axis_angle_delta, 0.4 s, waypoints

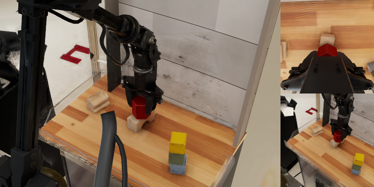R 322 10 63, -1 0 -100, -3 -100 0, 38. Camera -167 -293 585, 64 40 -65, 53 -85 0

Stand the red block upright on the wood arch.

position: 0.1 0.4 -0.4; rotation: 0.05 0.10 0.99 1.0; gripper: 2.7
